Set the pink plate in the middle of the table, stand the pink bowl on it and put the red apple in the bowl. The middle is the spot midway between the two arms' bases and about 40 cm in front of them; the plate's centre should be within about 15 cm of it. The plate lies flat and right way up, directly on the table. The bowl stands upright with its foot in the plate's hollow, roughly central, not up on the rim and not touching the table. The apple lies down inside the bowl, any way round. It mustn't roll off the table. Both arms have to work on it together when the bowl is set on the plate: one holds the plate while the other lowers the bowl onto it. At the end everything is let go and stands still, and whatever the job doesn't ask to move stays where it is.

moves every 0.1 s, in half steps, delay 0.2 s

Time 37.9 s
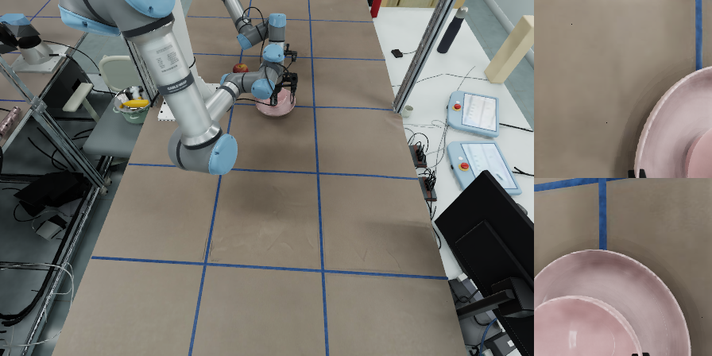C556 R509740512502597523495523403005 L511749549498593462494462408005

R496510500
R496508500
R496506500
R498506500
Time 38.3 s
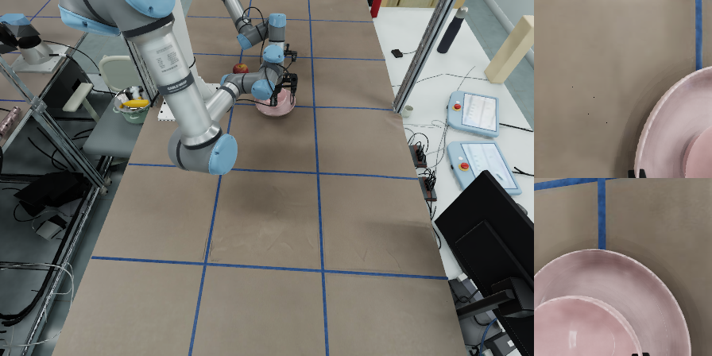C556 R509741512502597523495523403005 L511749549498593462494462408005

R498506500
R498504498
hold
hold
hold
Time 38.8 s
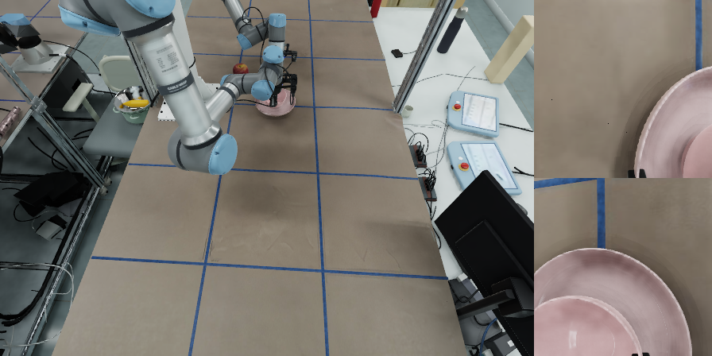C556 R509742512502597523495523403005 L511749549498593462494462408005

R500502500500500500522
R500500500500500500522
R500500500500500500522
R500500500500500500522
R500494498500500500519 L500498498500500500520
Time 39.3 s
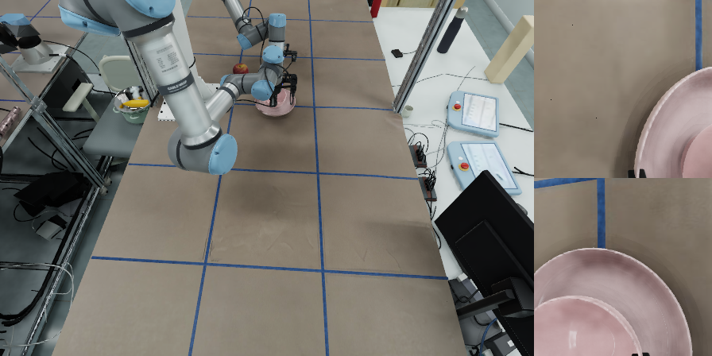C556 R509742513502597523495523403007 L511749549498593462494462408005

R500486496 L500498500500500500520
R499476494 L500498500500500500520
R501468492 L500498500500500500520
R501454488 L500488504500500500508
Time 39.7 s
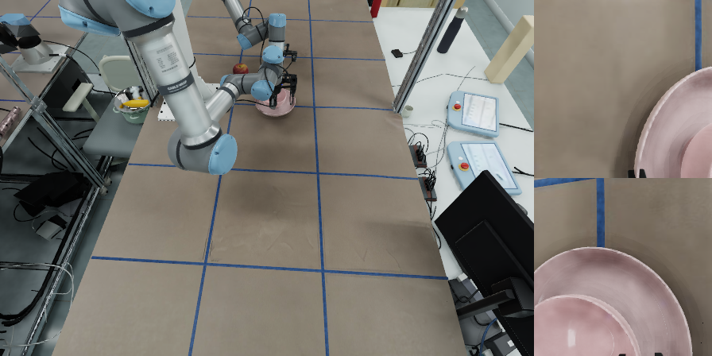C556 R508742512502597523495523403027 L511749549498593462494462408011

R502444484 L501478508
R502424462 L500456520
R500408440 L501440528
R499392412500500500530 L502418542500500500522
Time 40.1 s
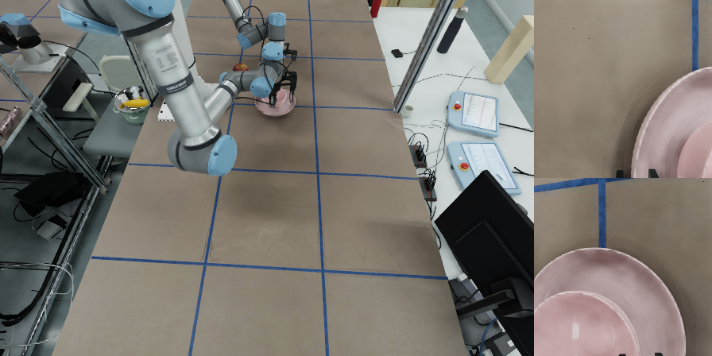C556 R508736511502597523495523403027 L511747549498593462494462408025

R497380390500500500530 L503402552500500500522
R496374376500500500540 L502390558500500500540
R496400400500500500540 L501412548500500500540
R496398396500500500540 L501410550500500500538
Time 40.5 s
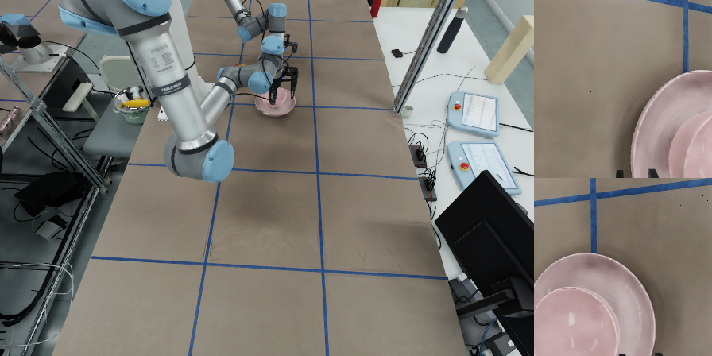C556 R508724500501597523495523403034 L511737554498593462494462408039

R494402400500500500539 L501416546500500500540
R493398394500500500526 L503416546500500500526
R495410406500500500520 L502426540500500500523
R496422420500500500517 L501438534500500500512
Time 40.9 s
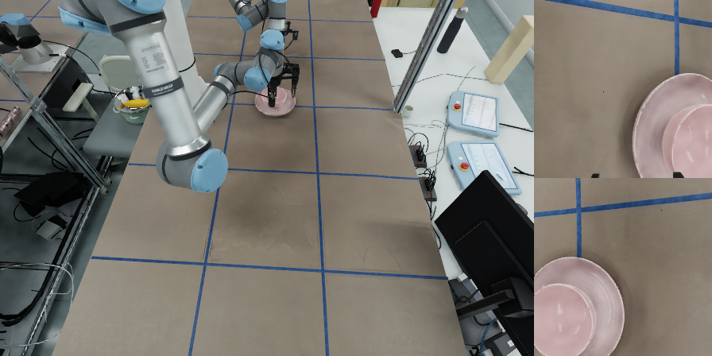C556 R507713489501597523494523403069 L511727559498592462494462408070

R499446446500500500508 L500458524
R499464466 L500474516
R500480480 L499488510
R501488490 L501494506
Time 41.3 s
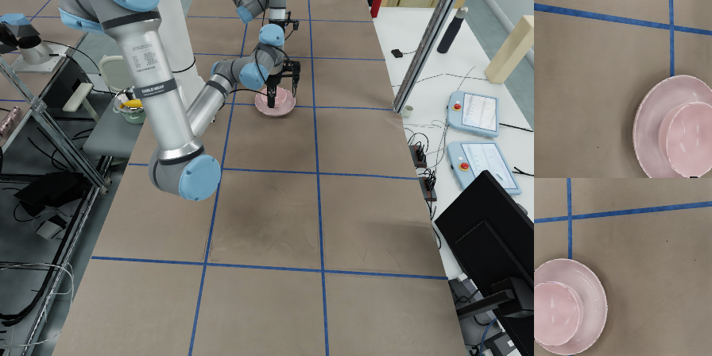C556 R506704479501597522494522403087 L512719563498592462494462408087

R501492494
R502494496
R502494498
hold
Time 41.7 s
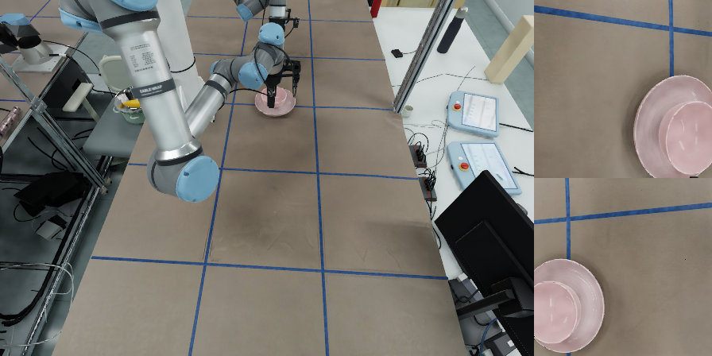C556 R506703478501597522494522403087 L512718564498592462494462408087

L500504498
L500504498
hold
hold
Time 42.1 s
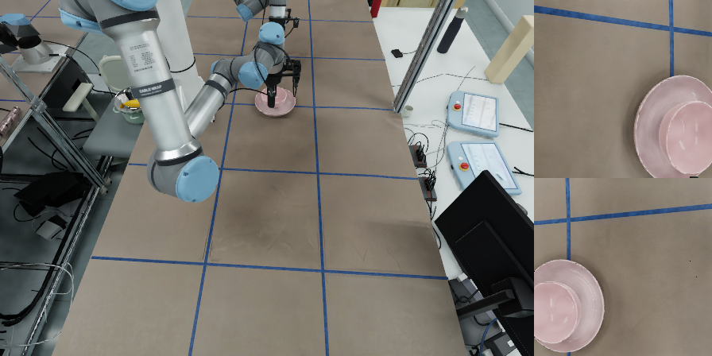C556 R507702478501597522494522403087 L512718564498592462494462408087

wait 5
L478512502504498502500
L421540512519496504500
L344572532535494505500
L273592561553494503500
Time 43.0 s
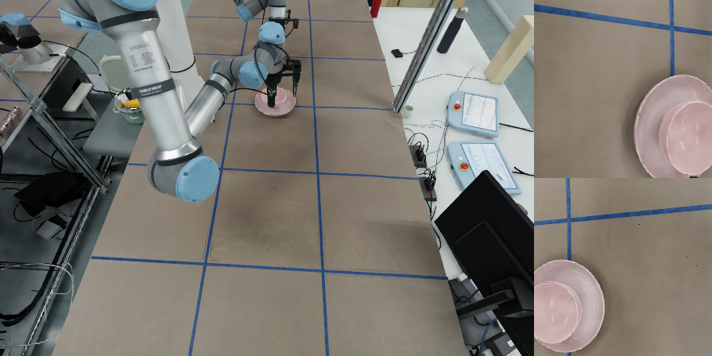C556 R507702478501597523494523403087 L511719564498593463495462407087

L303576556546496501500
L283564580552500497500
L294544593550506493500
L324528588543508492500
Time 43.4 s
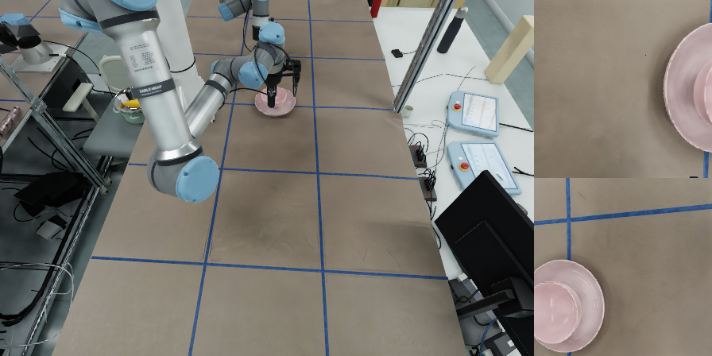C556 R507702478501597522494523403087 L486730569497598481498481402087

L374514569532506495500
L424506546520506496500
L460500526510502497500
L481500514
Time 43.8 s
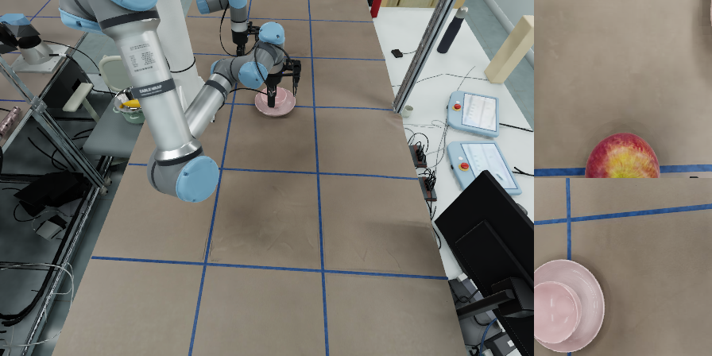C556 R507702478501597522494523403087 L467733579499600498495498400087

L493500507
L496500504
hold
hold
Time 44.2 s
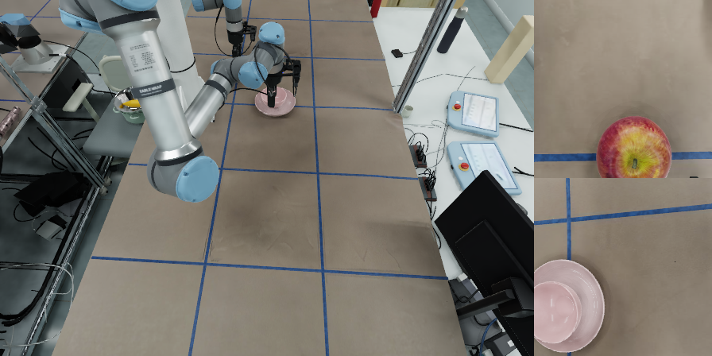C556 R507702478501597522494523403087 L464733580500600500494500400087

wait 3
L506508499
L512516499
L516526498
L520532498
L518536498
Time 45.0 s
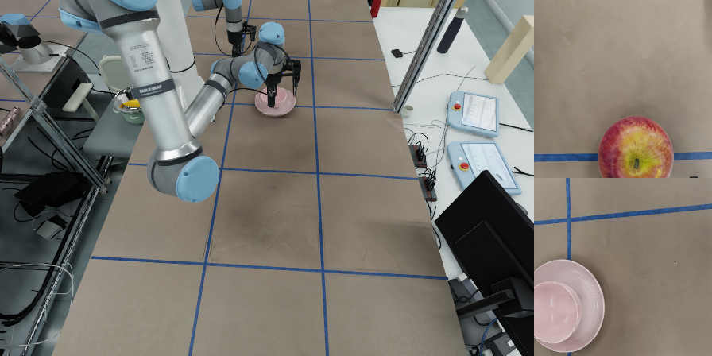C556 R507702478501597522494523403087 L465734580500600500495500400087

L516538498
L512540499
L508542499
L504542500
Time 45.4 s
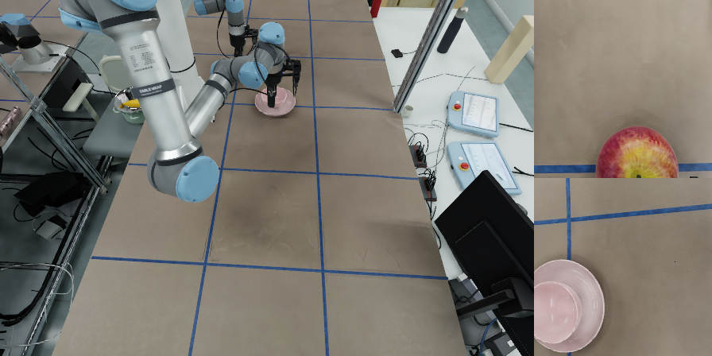C556 R507702478501597522494523403087 L467738580500600500495500400087

L502540500
L502536498
L500534498
L500526498
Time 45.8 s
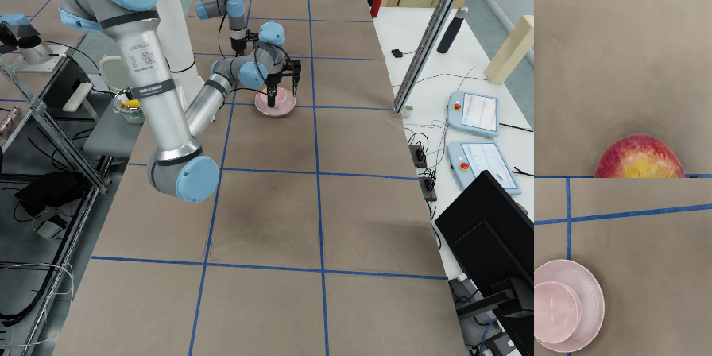C556 R507702478501597523494523403087 L467743580500600500495500400087

L500522498
L500512500
L500506500
L500500500502500500492
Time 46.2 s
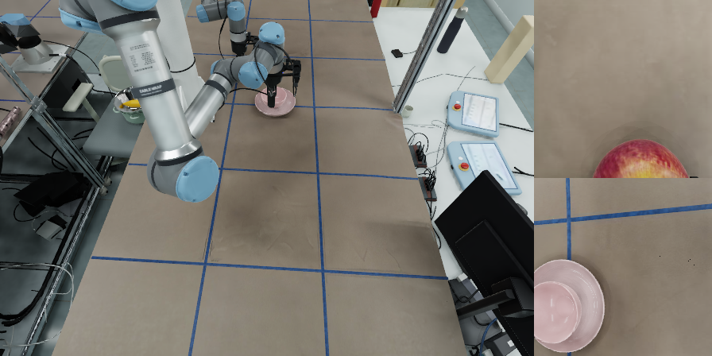C556 R507702478501597522494523403087 L468746580500600500495500400087

L500496500502500500492
L500494500502500500488
L500492498500500500488
L500492498500502500490
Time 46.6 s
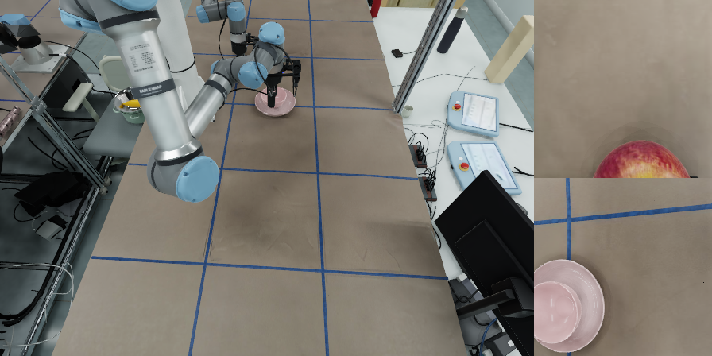C556 R507702478501597522494523403087 L468746580500600500495500400084

L500492498500502500491
L500492498500502500460
L500492498500500500460
L500478498500500500460
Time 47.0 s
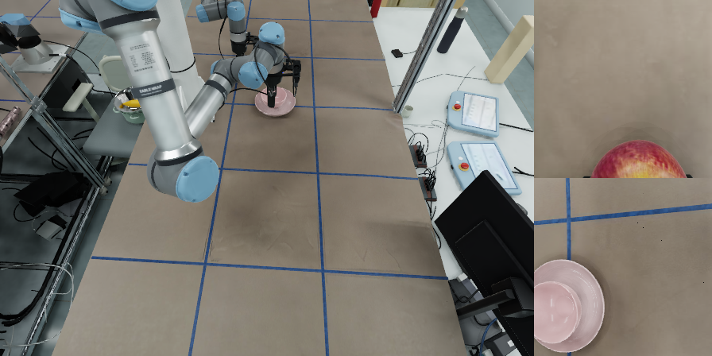C556 R507702478501597522494523403087 L467745580500600500494500400078

L500466498
L500438498
L502414500
L502396500
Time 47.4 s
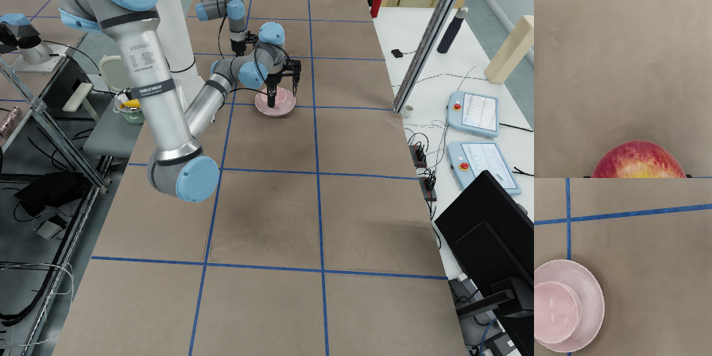C556 R507702478501597522494523403087 L467743580500600500494500400078

L502384500
L500396500
L500410500
L500438500
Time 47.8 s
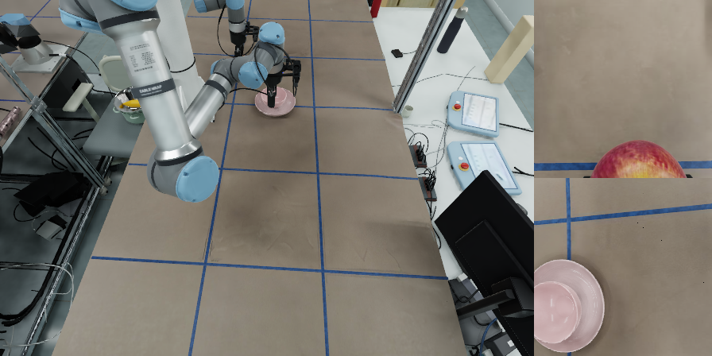C556 R507702478501597522494523403087 L467730580500600500494500400078

L500462500
L500478500
L500490498
L502494498
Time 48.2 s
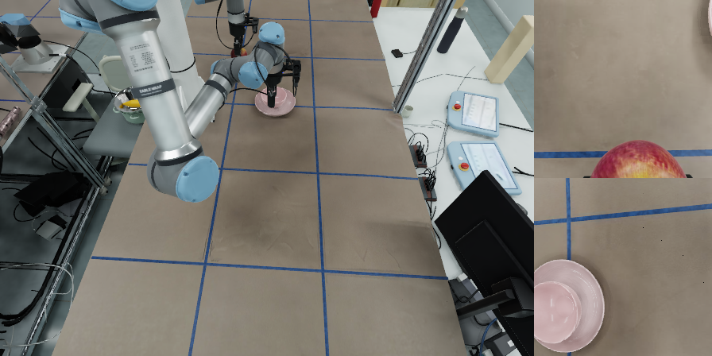C556 R507702478501597522494523403087 L467724580500600500494500400078

hold
hold
hold
hold
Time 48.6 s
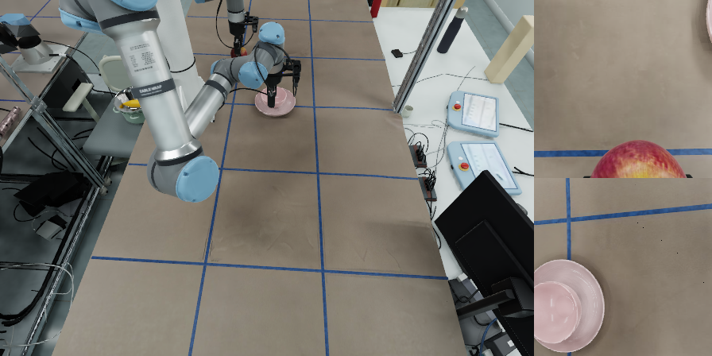C556 R507702478501597522494523403087 L467723580500600500494500400078

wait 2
L507506489
L528518459
L562532413
L602540359
L642536311
L620524339
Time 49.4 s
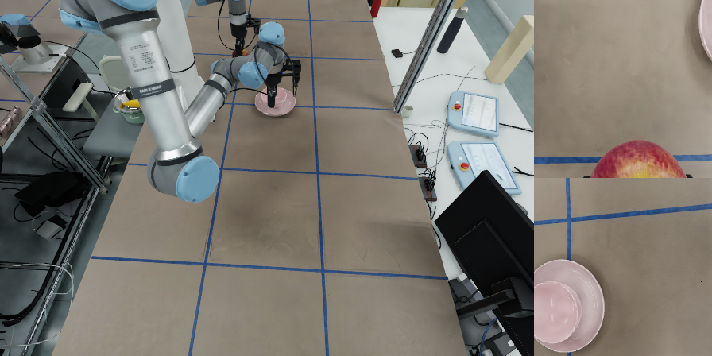C556 R507702478501597522494523403087 L471724575500600500494500400078

L640506317
L653482306
L664460296
L631460340
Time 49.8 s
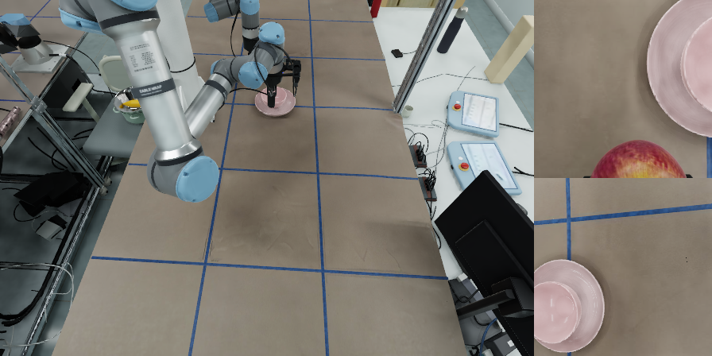C556 R507702478501597522494523403087 L488728552500600500494500400078

L618450357
L590456394
L561468428
L538480456
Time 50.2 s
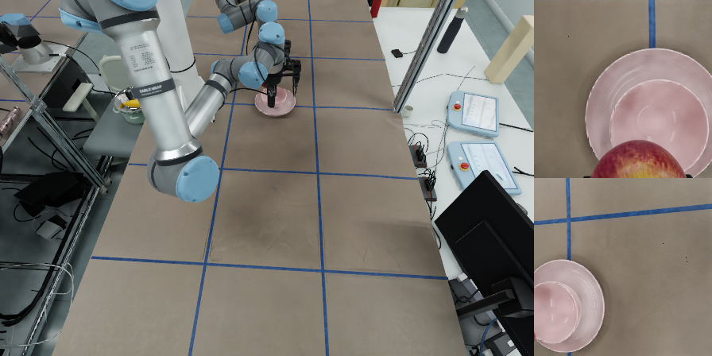C556 R507702478501597522494523403087 L503723533500600500494500400078

L520490476
L511496489
L504498496
hold
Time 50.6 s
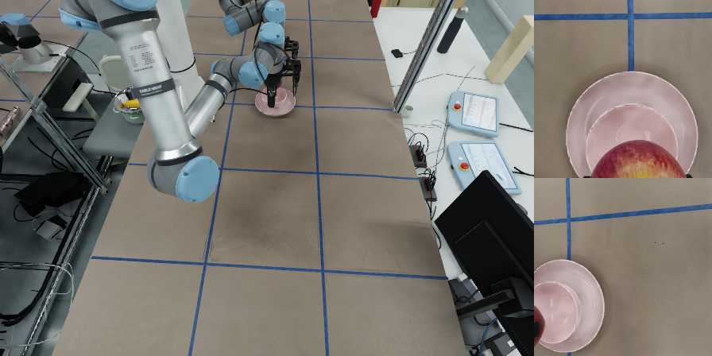C556 R507702478501597522494523403087 L509720526500600500494500400078

L498502502
L496502504
L496502504
L496502504
L496502504
hold
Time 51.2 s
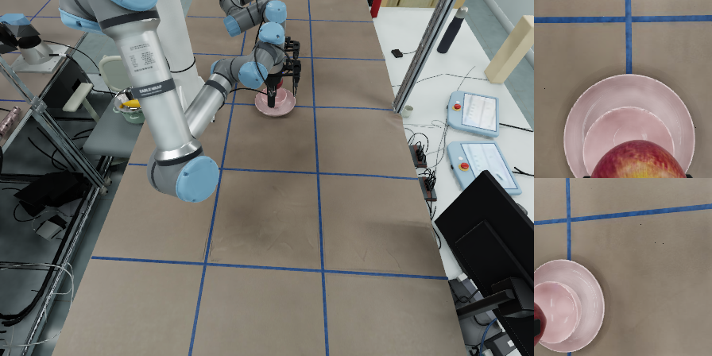C556 R507702478501597522494523403087 L510720526500600500494500400078

hold
hold
hold
hold
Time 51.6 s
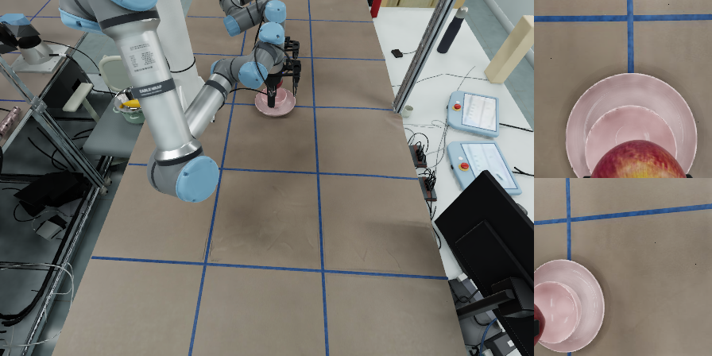C556 R507702478501597522494523403087 L509720526500600500494500400078

hold
L502508500
L502518502
L502528504
L503536506
L503540508
L501542506
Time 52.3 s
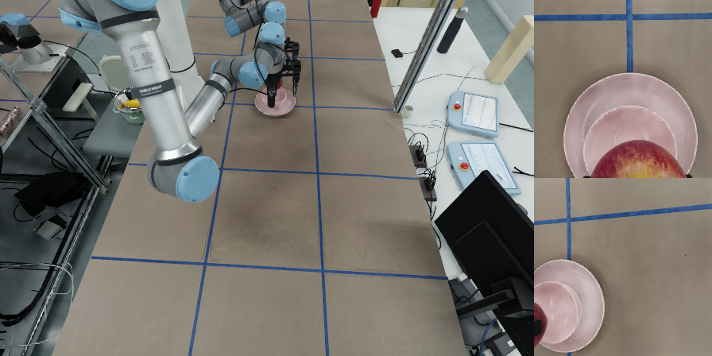C556 R507702478501597522494523403087 L509721526500600500494500400078

L501542506
L500542504
L500544504
L500544502
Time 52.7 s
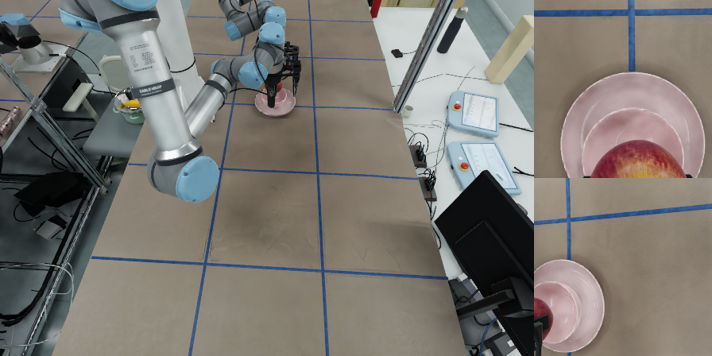C556 R507702478501597522494523403087 L509727527500600500494500400078

L500544502
L500544502
L500542502
L500542502
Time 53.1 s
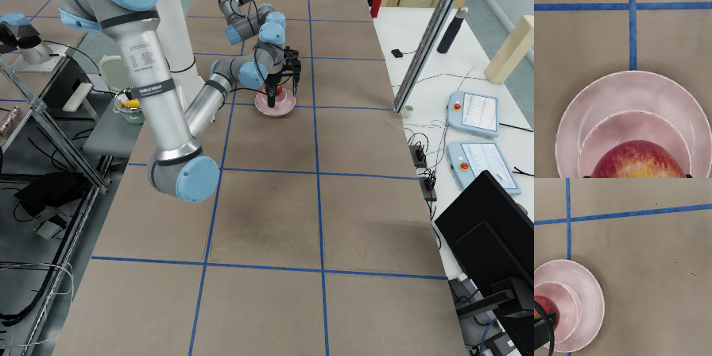C556 R507702478501597522494523403087 L509732527500600500494500400078

L500542502
L500540502
L500536502
L500532502
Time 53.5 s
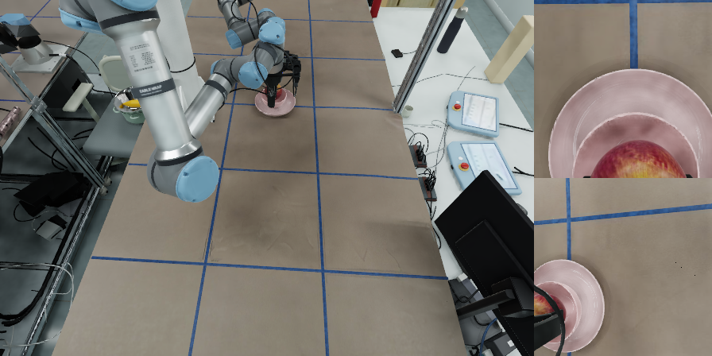C556 R507702478501597522494523403087 L509736527500600500494500400078

L500526502
L500522502
L500514502500500500514
L500510502500500500510
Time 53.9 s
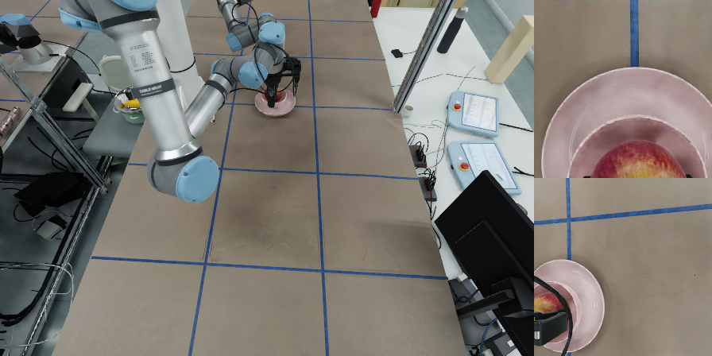C556 R507702478501597522494523403087 L509740527500600500494500400078

L500506504500500500510
L502504504500500500510
L502488504500500502508
L502472502
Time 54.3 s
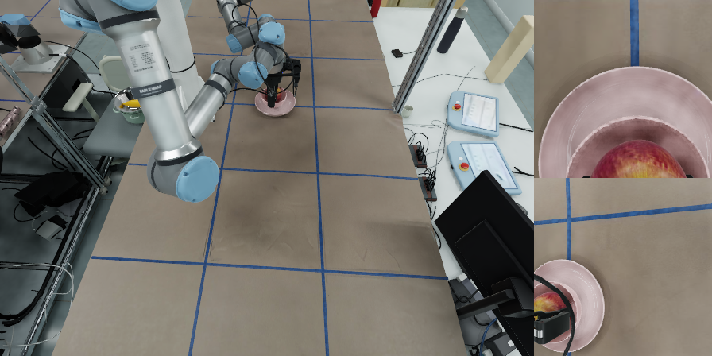C556 R507702478501597522494523403087 L509741527500600500494500400087

L500440502
L502410500
L502380498
L502358498
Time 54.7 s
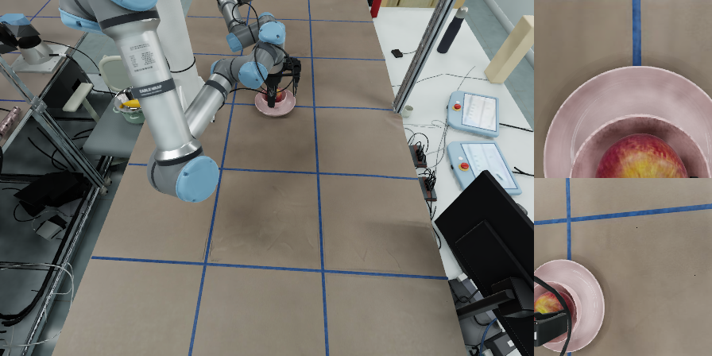C556 R507702478501597522494523403087 L509738527500600500494500400087

L504354498
L502356498
L502378498
L502398500
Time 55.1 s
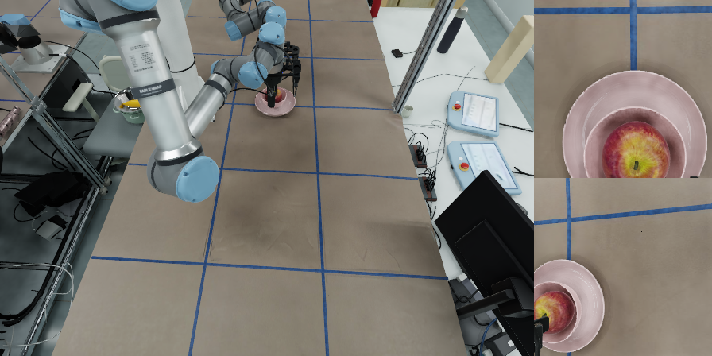C556 R507702478501597522494523403087 L509723527499600500494500400087

L502430500
L502454500
L502474498
L502484498
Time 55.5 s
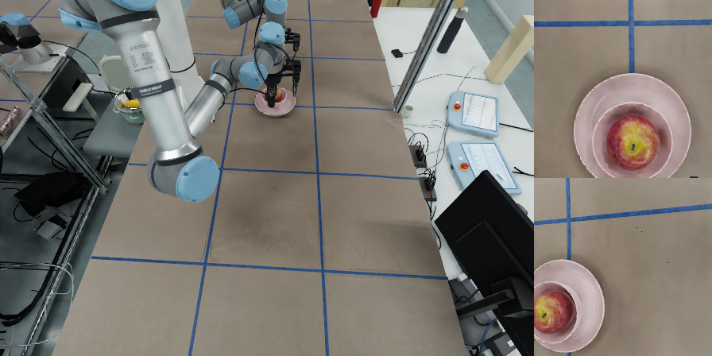C556 R507702478501597522494523403087 L509711527499600500494500400087

L502490498
L502496498
hold
hold
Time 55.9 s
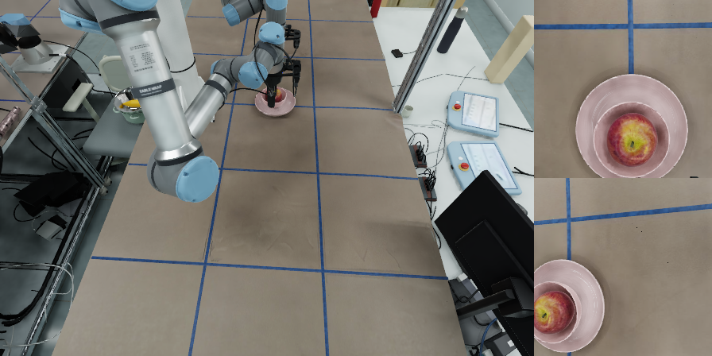C556 R507702478501597522494523403087 L509708527499600500494500400087

L500504500
L500504500
L500506502
L500504502
L500504502
L498504502
hold
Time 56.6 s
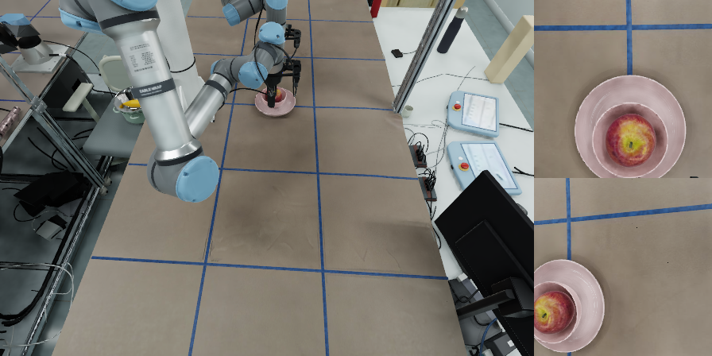C556 R507702478501597522494523403087 L510708527500600500494500400087

hold
hold
hold
hold
hold
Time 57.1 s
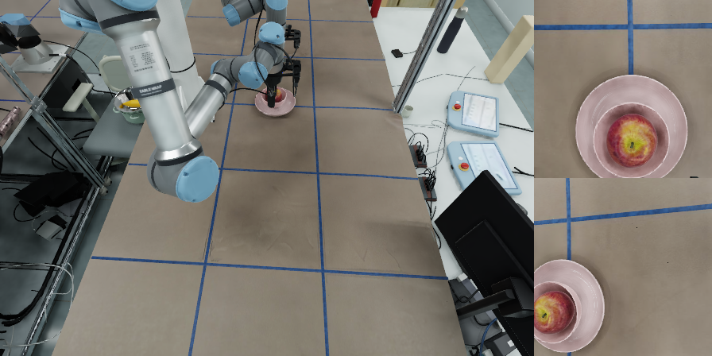C556 R507702478501597522494523403087 L509709527499600500494500400087

hold
hold
hold
hold
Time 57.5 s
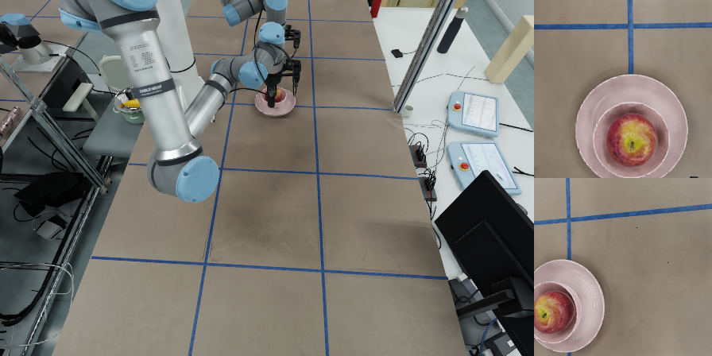C556 R507702478501597522494523403087 L509709527499600500494500400087

hold
hold
hold
hold
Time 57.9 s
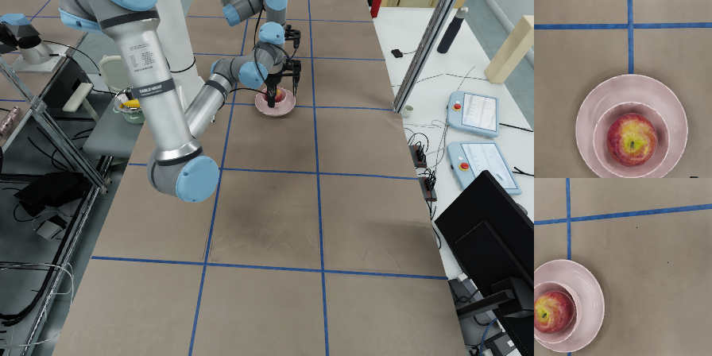C556 R507702478501597522494523403087 L509709527499600500494500400087

done
